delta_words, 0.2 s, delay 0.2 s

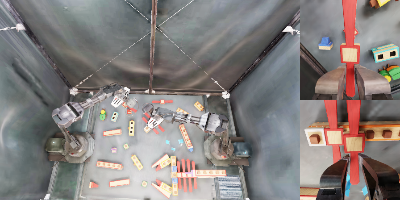R 72 1163 372, -1 100 0, 74 1 67, 13. L -168 1122 515, 1 100 3, -57 2 -82, 11. Camera 1235, 2 90 43, 100 -2 0

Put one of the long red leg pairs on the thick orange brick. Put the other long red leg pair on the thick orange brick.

R down 2 away 2 cw 1 close 13 L right 1 up 3 tipright 1 close 11
